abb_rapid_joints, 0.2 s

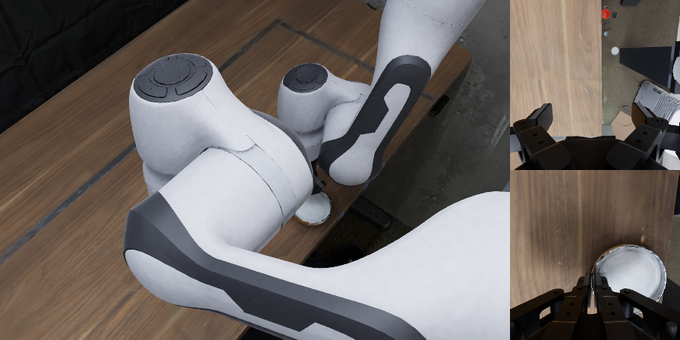R joints 13 14 8 -151 -7 164 73, 389 -88 35, -1 0 -100, -100 1 1, 4. L joints -1 -40 -1 -153 1 112 45, 331 243 322, -1 2 -100, -100 2 1, 85. Camera 72 457 976, 36 -46 -81, -79 -62 0
T_ROB_R: MoveAbsJ [13.4,14.1,8.1,-150.7,-6.6,163.9,72.9], vmax, fine, tool0;
T_ROB_R: g_MoveTo 3.9;
T_ROB_L: MoveAbsJ [-0.6,-40.3,-1.1,-152.7,0.6,111.9,44.7], vmax, fine, tool0;
T_ROB_L: g_MoveTo 84.9;

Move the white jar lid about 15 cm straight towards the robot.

T_ROB_R: MoveAbsJ [14.3,16.6,6.9,-149.8,-8.1,166.2,73.7], vmax, fine, tool0;
T_ROB_R: g_MoveTo 0.3;
